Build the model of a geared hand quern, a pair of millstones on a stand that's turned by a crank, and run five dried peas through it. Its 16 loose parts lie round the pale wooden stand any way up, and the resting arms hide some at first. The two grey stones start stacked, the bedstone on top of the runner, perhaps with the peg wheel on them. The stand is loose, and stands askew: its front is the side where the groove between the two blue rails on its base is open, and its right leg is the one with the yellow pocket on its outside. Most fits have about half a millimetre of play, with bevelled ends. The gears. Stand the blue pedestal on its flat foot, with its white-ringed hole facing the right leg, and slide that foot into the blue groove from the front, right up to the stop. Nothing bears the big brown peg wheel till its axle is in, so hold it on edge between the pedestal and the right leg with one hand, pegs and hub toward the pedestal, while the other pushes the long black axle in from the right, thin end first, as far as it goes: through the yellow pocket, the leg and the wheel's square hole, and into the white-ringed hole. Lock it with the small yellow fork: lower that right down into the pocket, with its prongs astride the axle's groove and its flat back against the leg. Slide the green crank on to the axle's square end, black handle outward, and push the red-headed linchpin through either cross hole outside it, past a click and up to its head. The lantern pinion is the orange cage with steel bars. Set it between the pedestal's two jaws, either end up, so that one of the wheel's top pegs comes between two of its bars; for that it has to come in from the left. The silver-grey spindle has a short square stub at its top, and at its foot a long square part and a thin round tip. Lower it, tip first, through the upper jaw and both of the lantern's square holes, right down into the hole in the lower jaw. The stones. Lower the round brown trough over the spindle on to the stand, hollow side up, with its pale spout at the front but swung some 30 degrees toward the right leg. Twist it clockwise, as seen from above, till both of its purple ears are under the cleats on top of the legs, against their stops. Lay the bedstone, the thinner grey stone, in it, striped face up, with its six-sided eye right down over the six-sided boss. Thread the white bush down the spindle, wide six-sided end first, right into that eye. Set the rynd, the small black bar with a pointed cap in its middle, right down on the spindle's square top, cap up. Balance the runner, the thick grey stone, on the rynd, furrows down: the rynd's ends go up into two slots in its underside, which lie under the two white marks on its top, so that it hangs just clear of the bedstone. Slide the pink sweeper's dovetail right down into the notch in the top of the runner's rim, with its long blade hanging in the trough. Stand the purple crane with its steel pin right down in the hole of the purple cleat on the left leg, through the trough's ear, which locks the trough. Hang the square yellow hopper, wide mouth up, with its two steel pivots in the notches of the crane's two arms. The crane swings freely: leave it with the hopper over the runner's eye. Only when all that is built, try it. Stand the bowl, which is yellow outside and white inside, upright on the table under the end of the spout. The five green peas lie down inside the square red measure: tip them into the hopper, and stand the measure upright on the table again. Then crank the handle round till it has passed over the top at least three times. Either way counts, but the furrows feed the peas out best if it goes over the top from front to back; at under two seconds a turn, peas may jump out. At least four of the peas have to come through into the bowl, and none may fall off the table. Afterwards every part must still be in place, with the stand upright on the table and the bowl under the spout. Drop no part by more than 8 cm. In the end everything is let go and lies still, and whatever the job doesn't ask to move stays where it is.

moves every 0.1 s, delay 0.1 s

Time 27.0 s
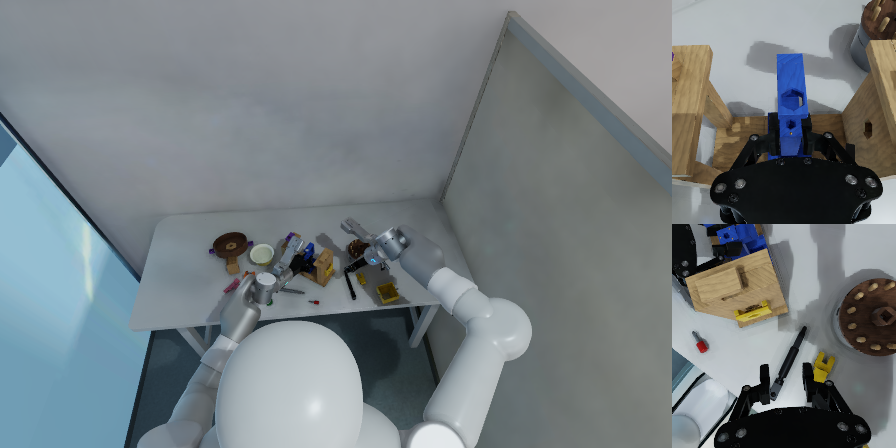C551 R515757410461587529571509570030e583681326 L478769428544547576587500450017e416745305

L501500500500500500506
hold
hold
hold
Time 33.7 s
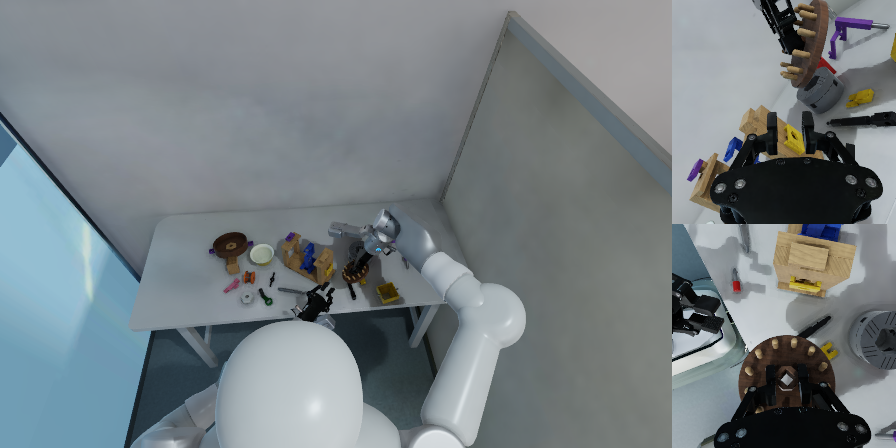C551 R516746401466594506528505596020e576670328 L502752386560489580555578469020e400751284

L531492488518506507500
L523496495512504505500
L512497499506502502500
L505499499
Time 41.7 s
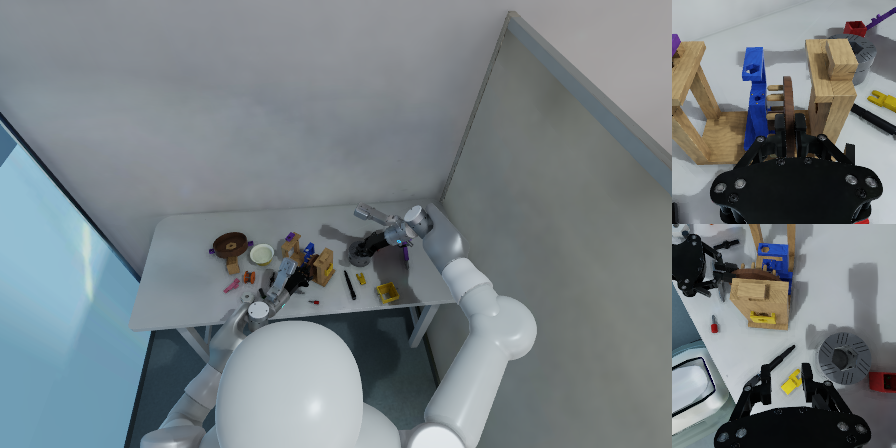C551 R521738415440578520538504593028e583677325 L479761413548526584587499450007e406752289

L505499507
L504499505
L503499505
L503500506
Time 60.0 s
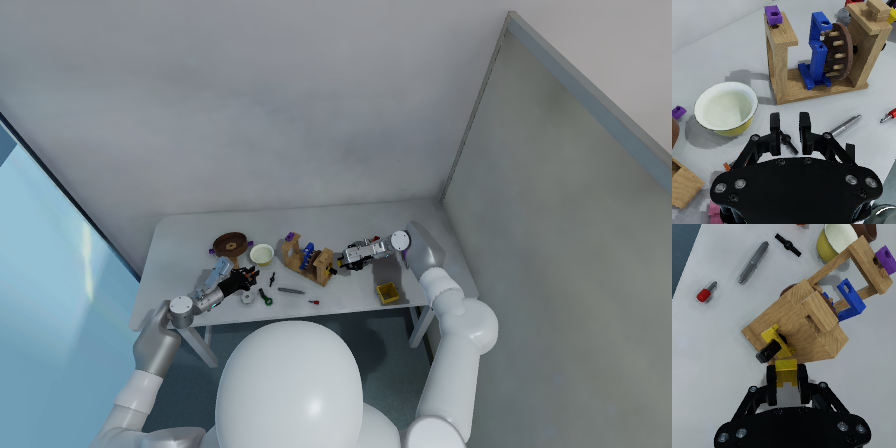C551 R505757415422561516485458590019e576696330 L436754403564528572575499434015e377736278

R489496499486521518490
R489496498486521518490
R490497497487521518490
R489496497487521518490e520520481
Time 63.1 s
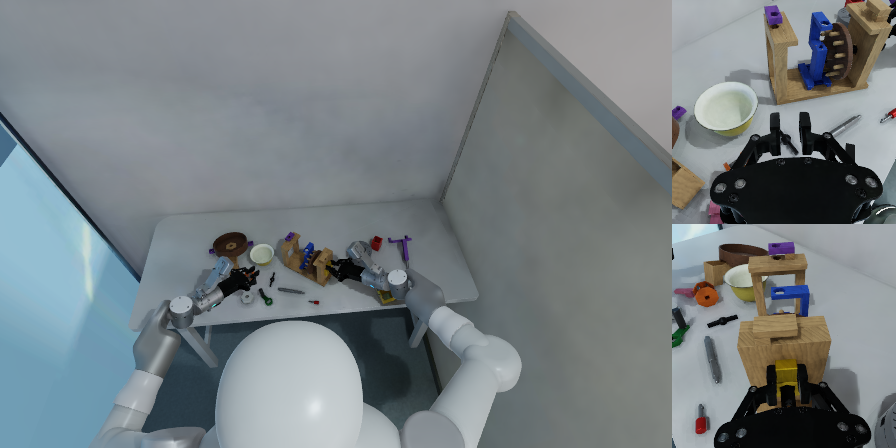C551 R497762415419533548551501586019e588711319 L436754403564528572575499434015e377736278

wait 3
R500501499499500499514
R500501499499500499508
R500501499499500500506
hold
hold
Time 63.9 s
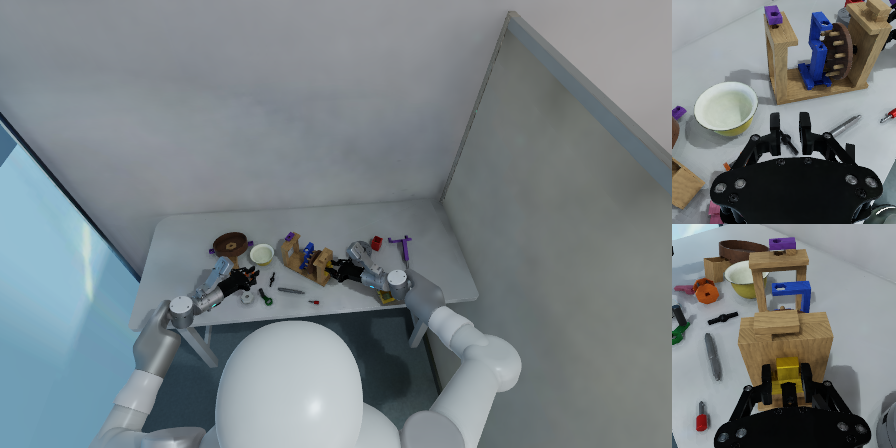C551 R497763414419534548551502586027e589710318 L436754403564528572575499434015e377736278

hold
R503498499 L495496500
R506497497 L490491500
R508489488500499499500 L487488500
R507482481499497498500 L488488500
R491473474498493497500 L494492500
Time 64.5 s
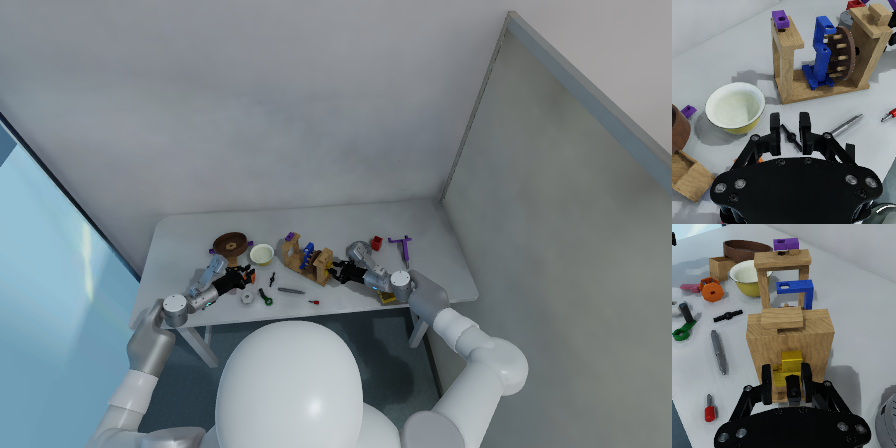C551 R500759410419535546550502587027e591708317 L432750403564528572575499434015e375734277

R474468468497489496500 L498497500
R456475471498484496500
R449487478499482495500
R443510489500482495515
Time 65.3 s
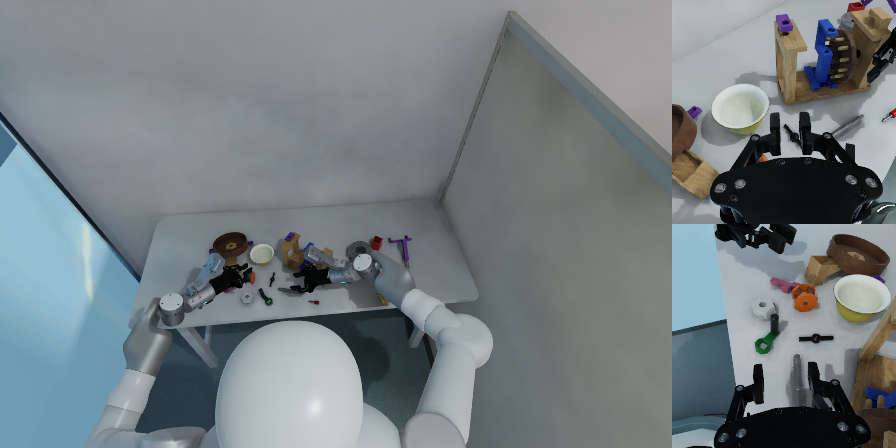C551 R461766396413550504506502600041e565709331 L431749403564528572575499434015e375734277

R462546489494492491500
R473534488494495493500
R482524490495498494500
R494512496497499497500
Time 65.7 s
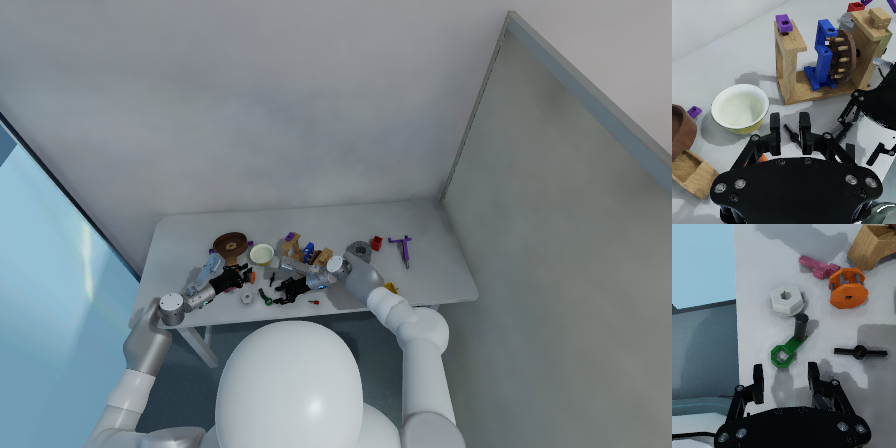C551 R450778391419558494499509600041e549712334 L431749403564528572575499434015e375734277

R498504498
R502502501
hold
hold
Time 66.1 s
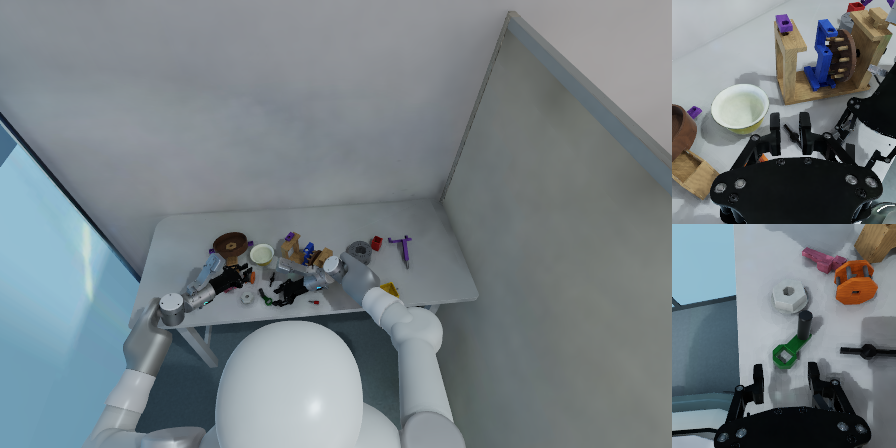C551 R450779391419558493499510599041e546712334 L431749403564528572575499434015e375734277

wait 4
R497502500
R494504500501500499500
R489506499
R487508500
R488508500
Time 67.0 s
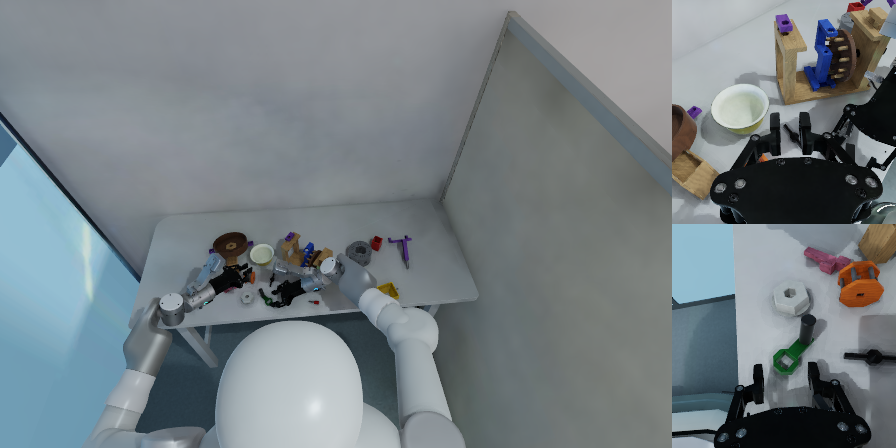C551 R446781391419559494499509600041e542713334 L431749403564528572575499434015e375734277

R490507500
R494505500
R496503499
R499502500500500499460
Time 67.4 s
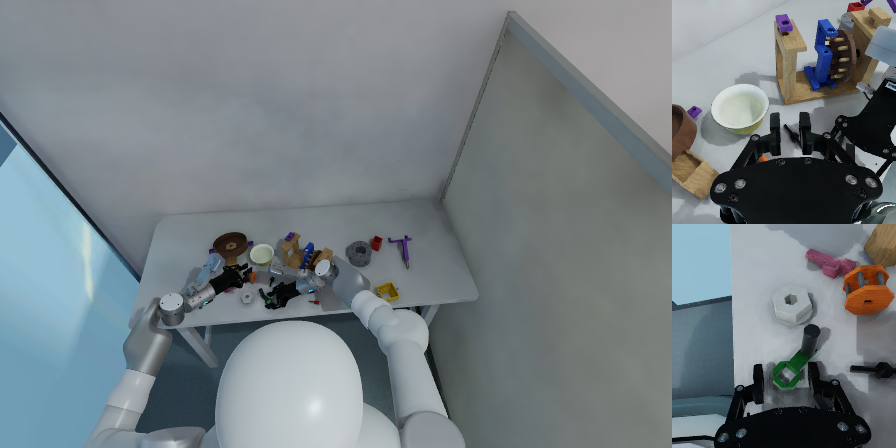C551 R444783391419559494499509600041e538714333 L431749403564528572575499434015e375734277

R499501500500500500460
R500500501500500500472
R500500501500500500475
R500500501500500500475
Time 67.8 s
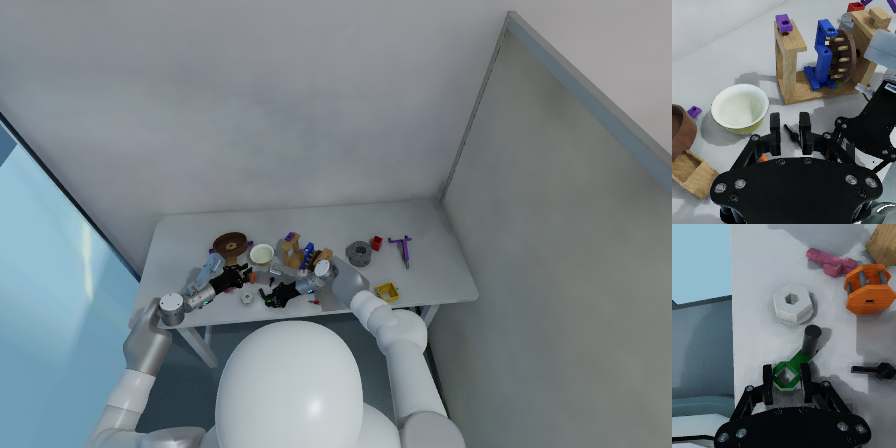C551 R444783391419559494499509600025e538714333 L431749403564528572575499434015e375734277

R500500500500500500475
R500496500
R499493500
R500484501
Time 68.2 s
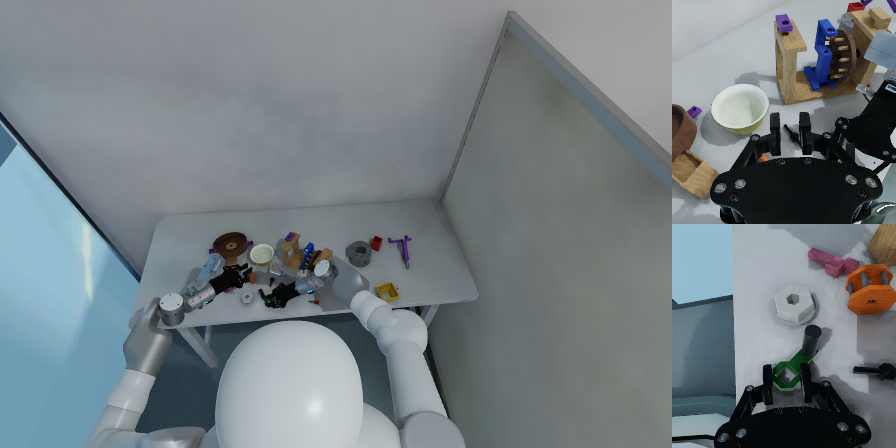C551 R444783390420559493498510600025e539714333 L431749403564528572575499434015e375734277

R499475502
R499475502
R499479501
R500488501
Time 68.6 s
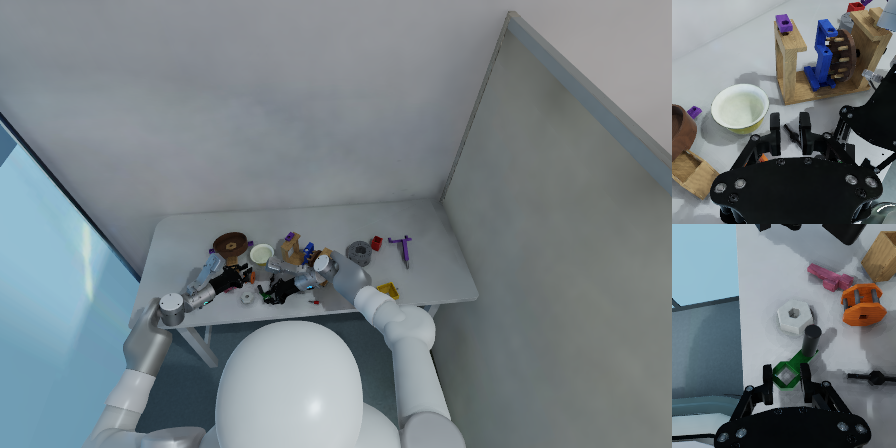C551 R444774390420559493498509600025e543711335 L431749403564528572575499434015e375734277

R500494502
R499498501
R499498501
R500498501
R500498501
R500498501
hold
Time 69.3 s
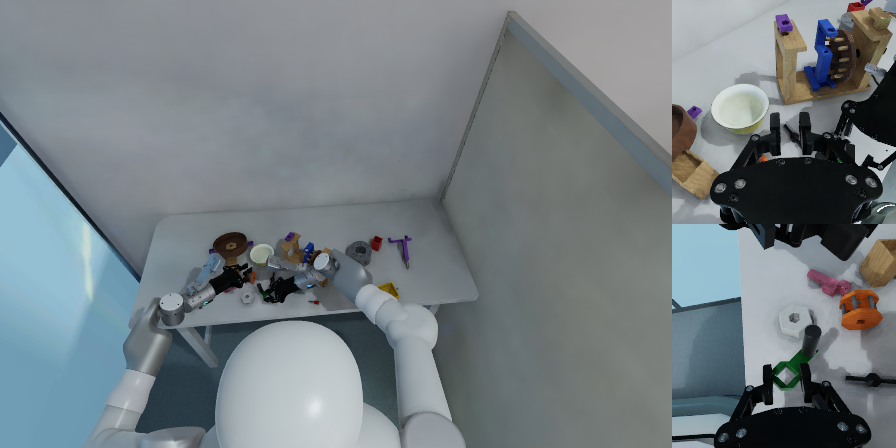C551 R444774390419559493498509600025e544710335 L431749403564528572575499434015e375734277

hold
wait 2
R508500502498503501490
R517501504495506502490
R532502505490512506490
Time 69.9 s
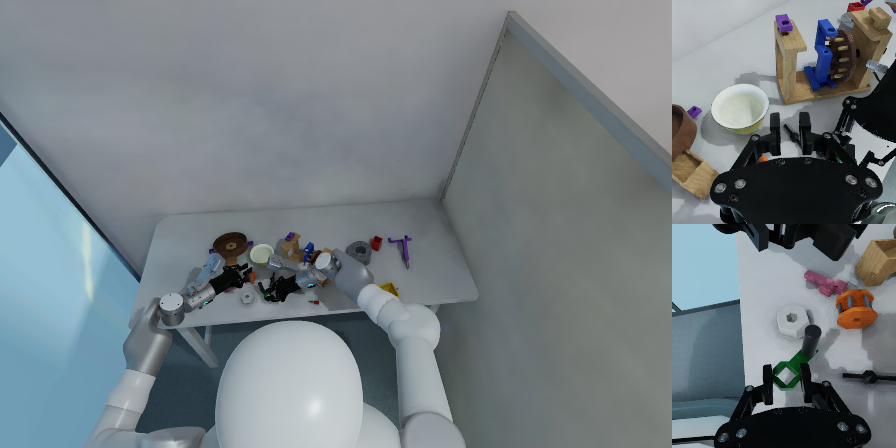C551 R448773392417556496505515599025e552711333 L431749403564528572575499434015e375734277

R541503503486518509490
R543504500484522511490
R538502495483523512490
R533501491483523513490
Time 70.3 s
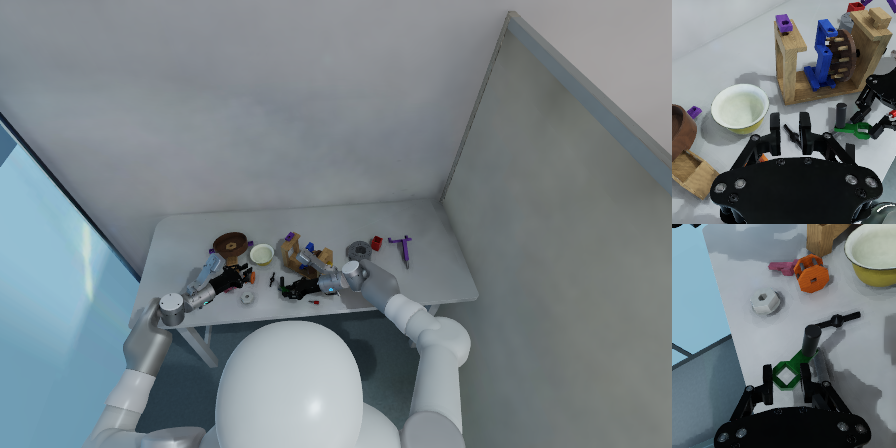C551 R463773394411545511529536588025e568717327 L431749403564528572575499434015e375734277

R530500490484524513490e542526461
R526500489485524513490e535526459
R524499489485524514490
R522499491485524514490
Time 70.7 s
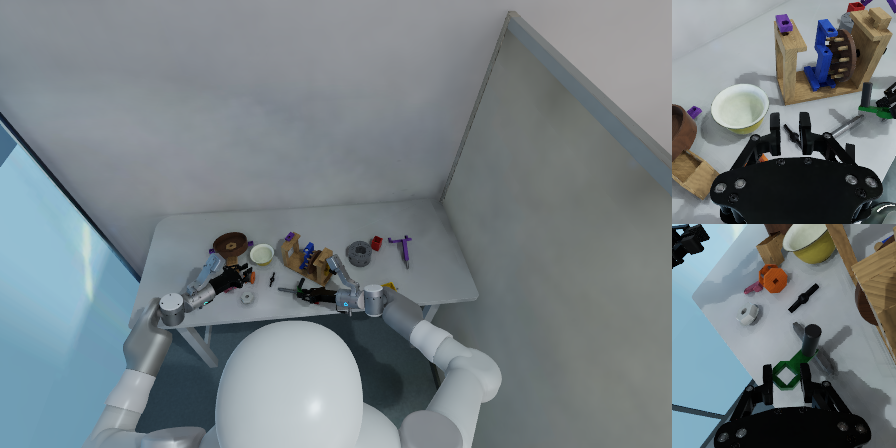C551 R477771392413532538549565558025e585726311 L431749403564528572575499434015e375734277

R522499492485524513490
R521499492485524514490
R520498493485524514490
R519499494485524514490
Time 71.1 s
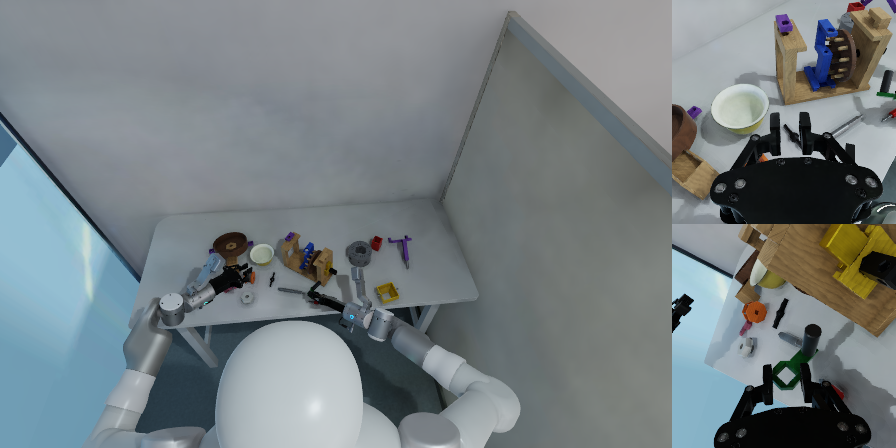C551 R486770391426528561550584522025e591731299 L431749403564528572575499434015e375734277

R518497496485524514490
R518498498485524514490
R517498499485524515490e494518479
R517498501485524515490e489520482
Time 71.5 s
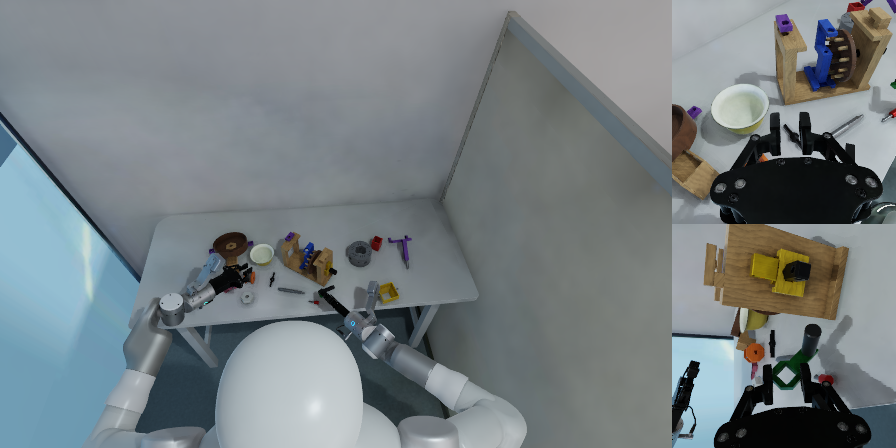C551 R494769391444530577536593490025e592736292 L431749403564528572575499434015e375734277

R516498503485524515490
R516497507485523515490
R515498509484523515490
R515498515484523515490e467524500
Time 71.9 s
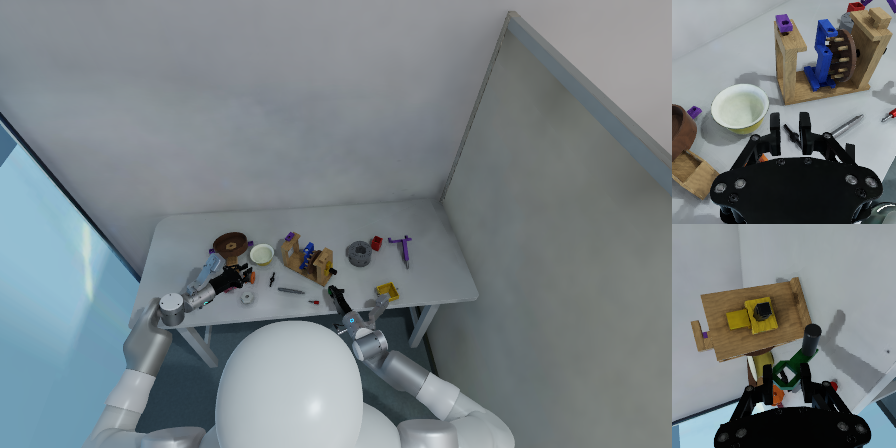C551 R501769394466541585507591459025e584743289 L431749403564528572575499434015e375734277

R514498518484523515490e460524504
R515502524483523514490
R513502530484521513490
R508498528489515509490e464505523
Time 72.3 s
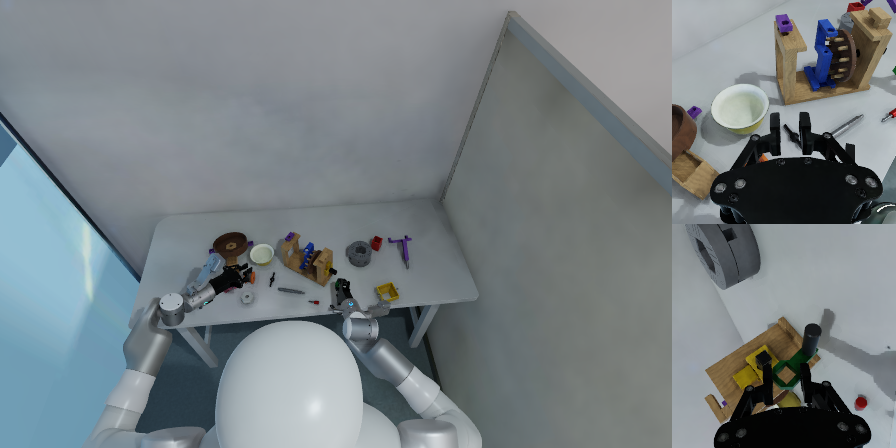C551 R507769405485558580472575440025e569750293 L431749403564528572575499434015e375734277

R505499522492510505490e468505515
R501502510496505503490
R501500504
R501502500
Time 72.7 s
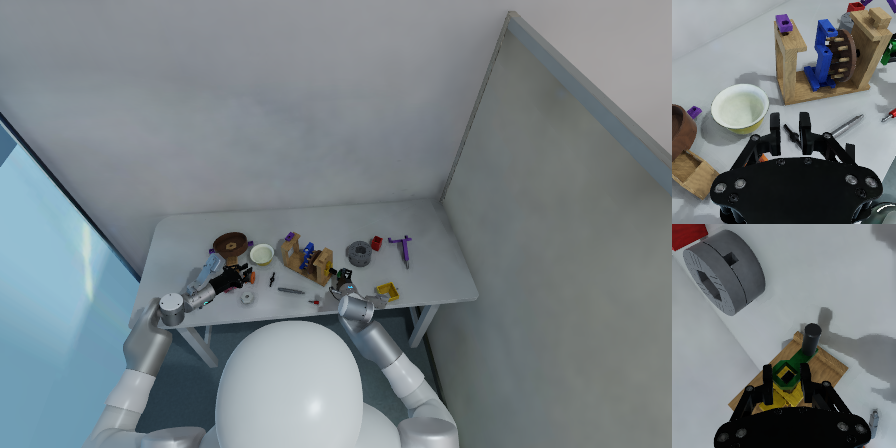C551 R508769409487561578465571438025e562751298 L431749403564528572575499434015e375734277

R500502500
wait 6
R499501500
R497501500500500501490
R493501502500499502490
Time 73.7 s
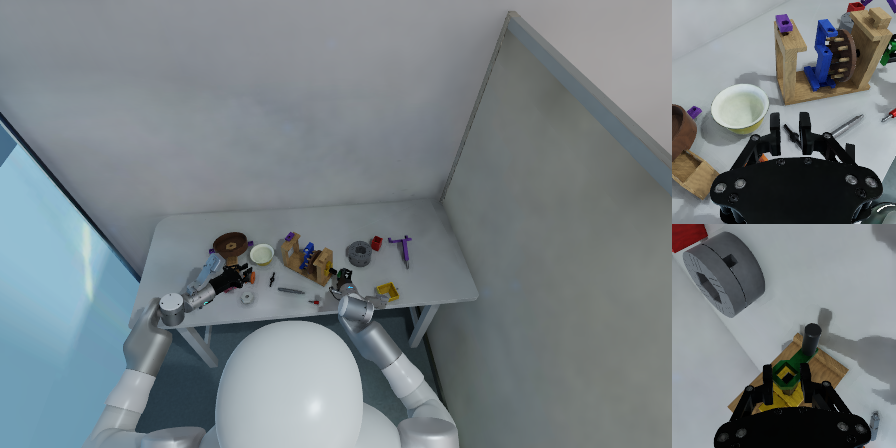C551 R507769409487561578465571438025e560751298 L431749403564528572575499434015e375734277

R490500505
R489500506e483503503
R490498506e483503503
R491500504
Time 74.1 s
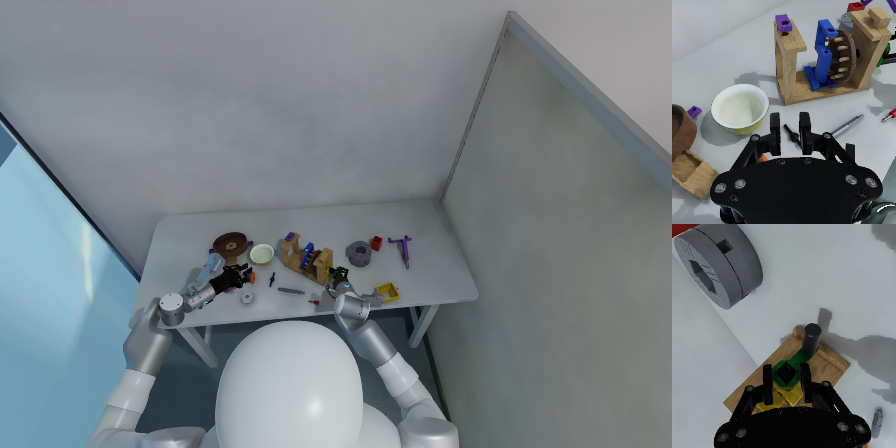C551 R503769411486561578465570438025e557751298 L431749403564528572575499434015e375734277

R495500503
R494500503
R493500504
R493500503
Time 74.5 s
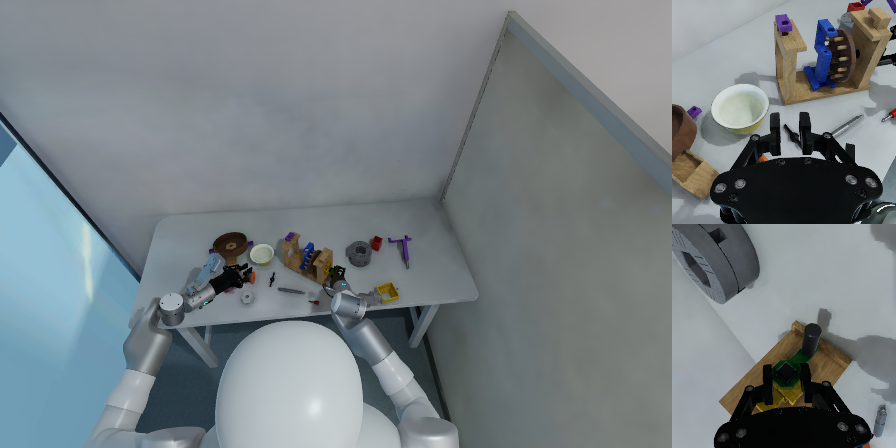C551 R501770412486561578464570438025e554752299 L431749403564528572575499434015e375734277

R495500502
R496500502
R498500501
hold
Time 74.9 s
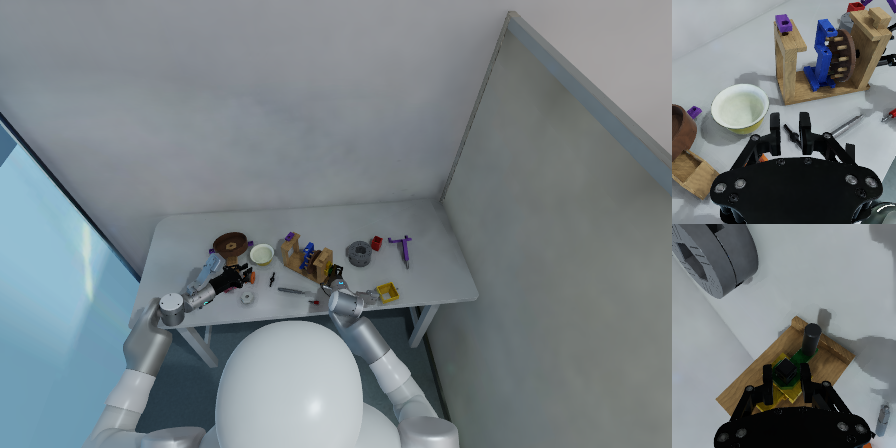C551 R500770413486561578464570438025e553751300 L431749403564528572575499434015e375734277

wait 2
R499500500499500500514
R499500500500500500508
R500499500500500500506
hold
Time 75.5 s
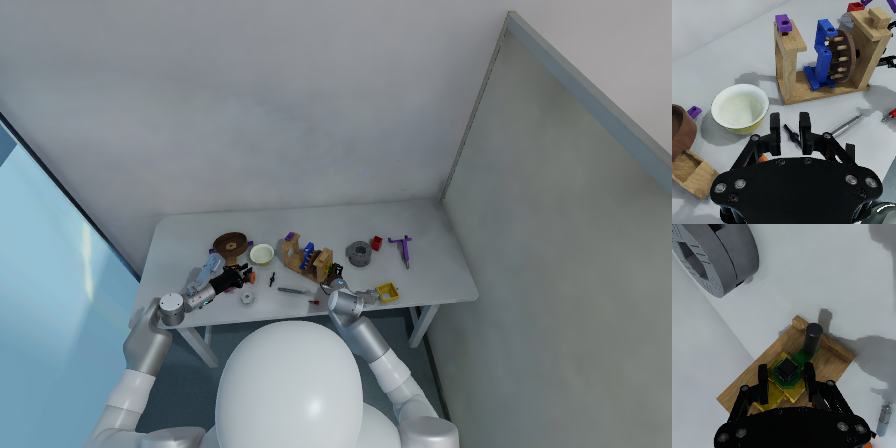C551 R500769413486561578465570438033e553751300 L431749403564528572575499434015e375734277

hold
hold
R500498497
R501496495
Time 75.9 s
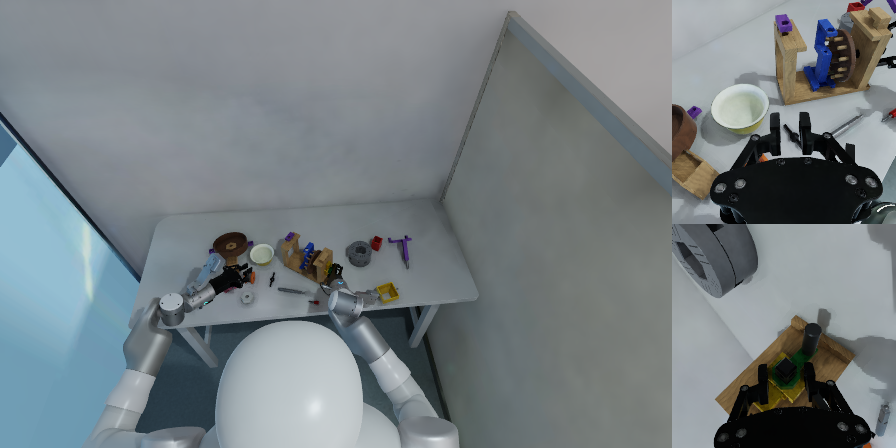C551 R499769413486562577464570438033e554751300 L431749403564528572575499434015e375734277

R502492490502498499500
R502491485504496497500
R500495485508490491500
R498500487512485487500
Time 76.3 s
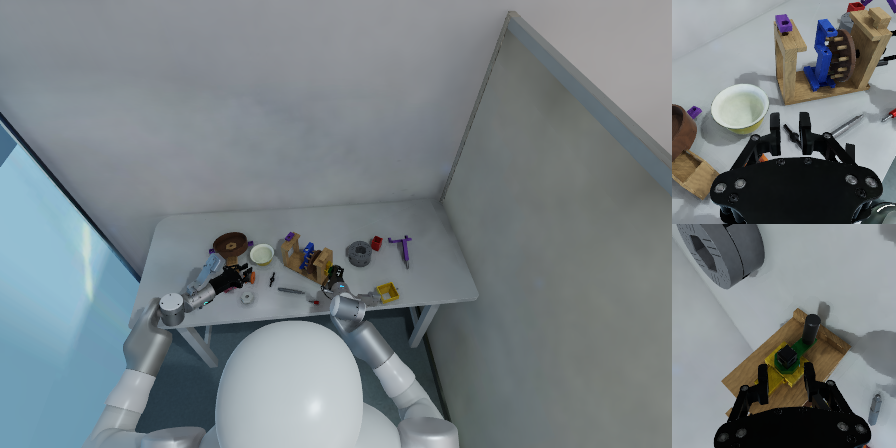C551 R500766408483557581473576441033e559752297 L431749403564528572575499434015e375734277

R499505489514482485500
R498507490515480483500
R498507492516479482485
R497508491515479482485e527493486
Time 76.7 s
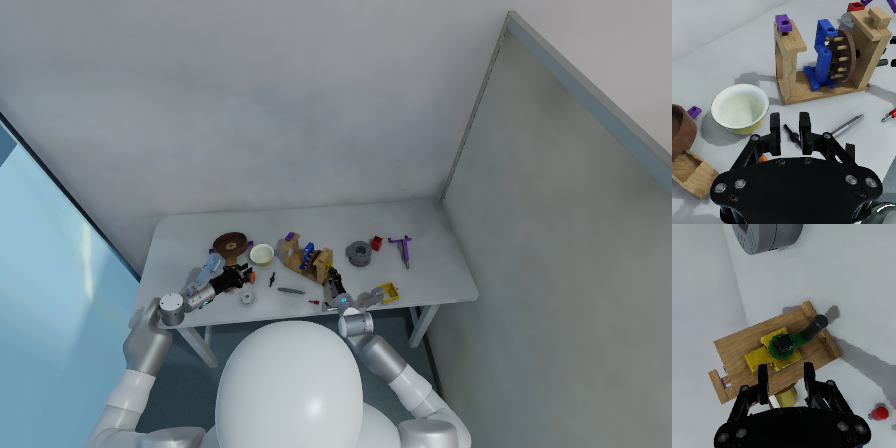C551 R498767405470542586508591459028e571750291 L431749403564528572575499434015e375734277

R498509491515480482490e525491489
R498510491515480483500
R499510492515480483500
R499509493516480482500
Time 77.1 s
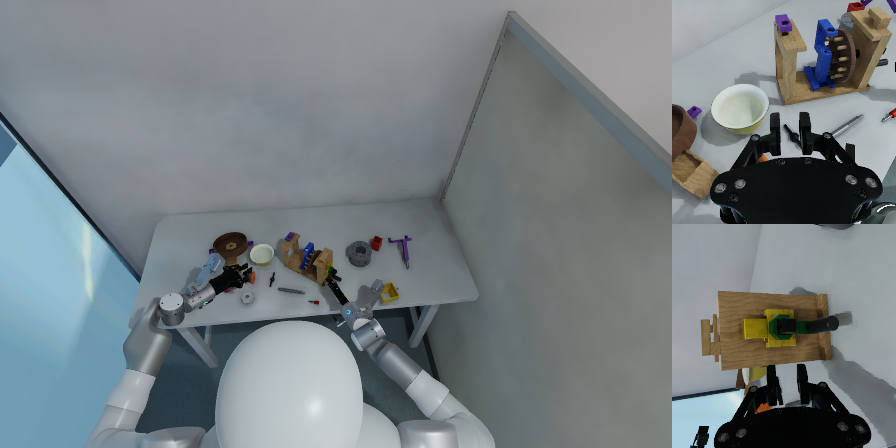C551 R496769401451529582542590494019e583745289 L431749403564528572575499434015e375734277

R499507493516479482500
R499508493515479482500
R500507494516480482500
R500507494516480483500
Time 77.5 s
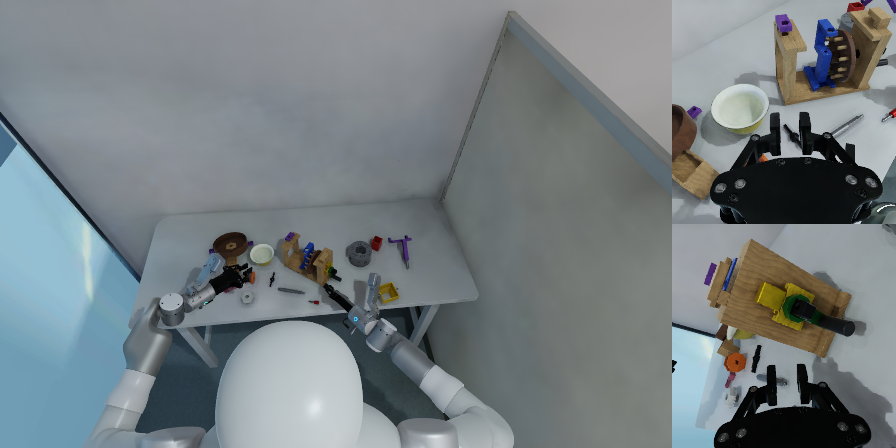C551 R495771398435524572558577527019e589739291 L431749403564528572575499434015e375734277

R500508494516480483500
R500507494516480482500
R499507494515480482500
R499506495516480483500
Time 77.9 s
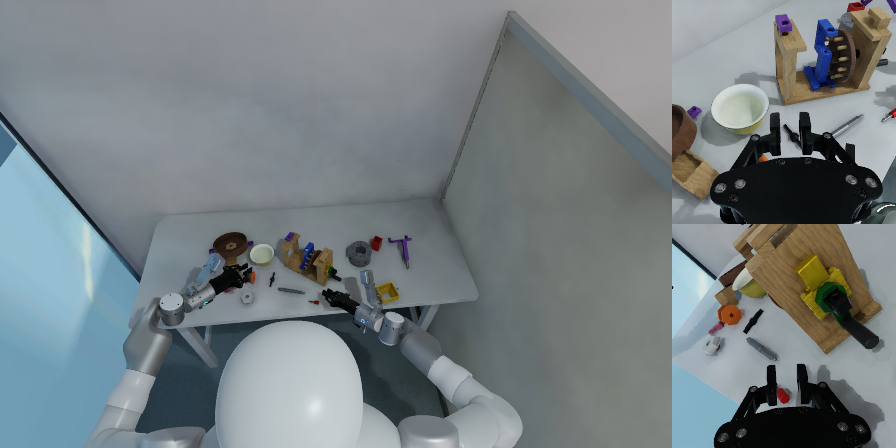C551 R494774394421526556561550562019e592733296 L431749403564528572575499434015e375734277

R500506495516480483500e499491514
R500506495516480483500
R499505495516480483500
R498504496516480483500
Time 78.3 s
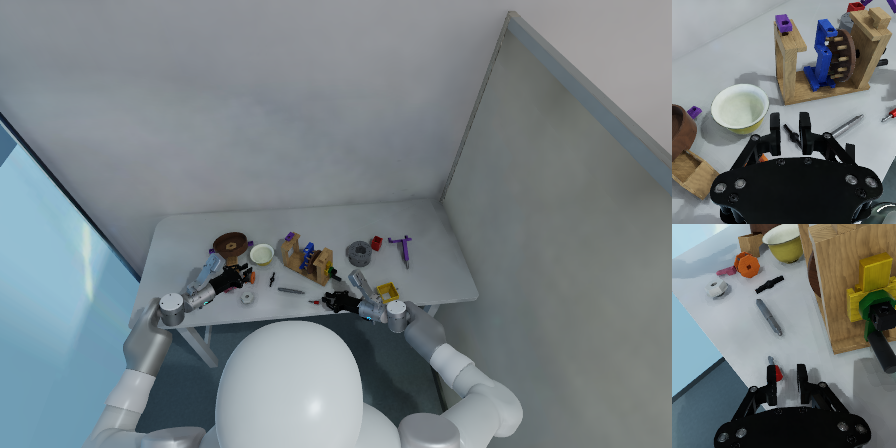C551 R493777391414535538545518587019e591729302 L431749403564528572575499434015e375734277

R498504496516481484500
R497504496515482485500
R498503497510487489500
R499500499507492493500
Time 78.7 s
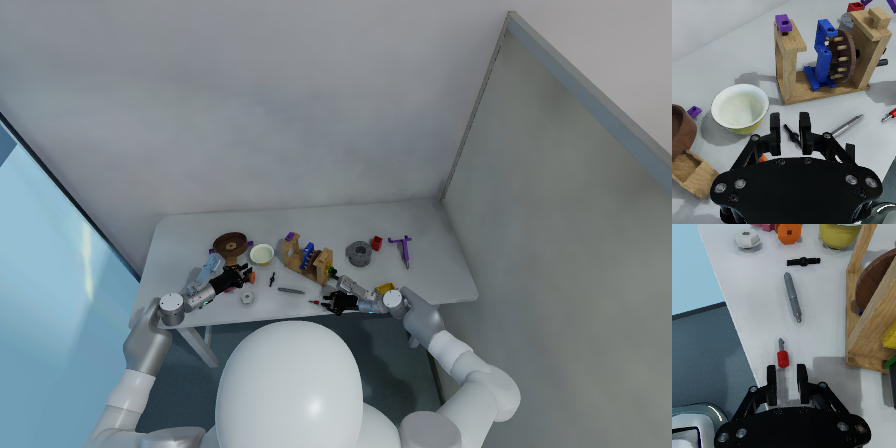C551 R492779388415547524521490597019e590724308 L431749403564528572575499434015e375734277

R500500499503496497500
hold
hold
hold
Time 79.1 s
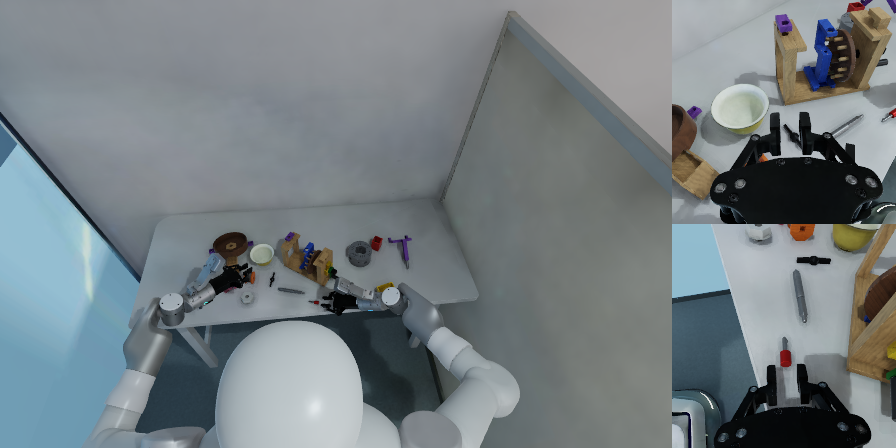C551 R492779388415548523519488597019e589724310 L431749403564528572575499434015e375734277

R497502502
R494504502500501499500
R490506503
R487508504499501499500
R487508504
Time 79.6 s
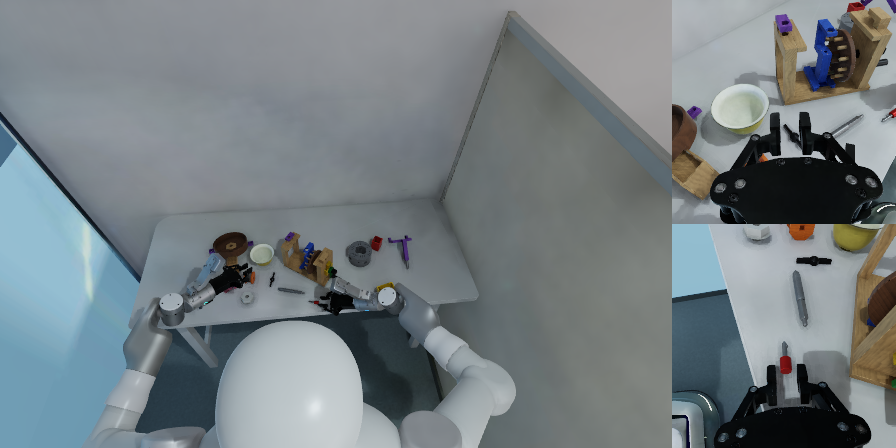C551 R488781389416549523520488597019e587725311 L431749403564528572575499434015e375734277

R490507504
R494505503
R497503502
R499502502500501499481
